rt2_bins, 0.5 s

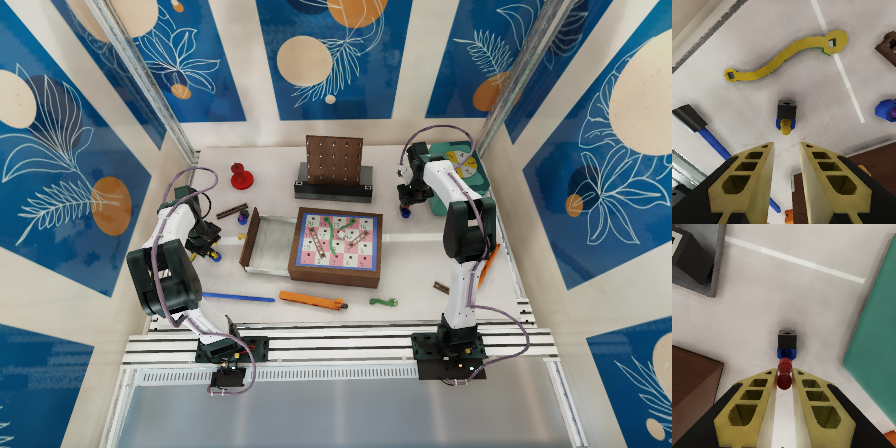R 446 -240 76, 15 5 -99, 26 -97 -1, 13. L 292 401 76, 6 8 -99, 85 -53 0, 24. Camera -146 7 973, 50 0 -87, -2 -100 -1

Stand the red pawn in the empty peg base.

0 128 127 126 128 129 128 255 128 128 128 128 128 128 189
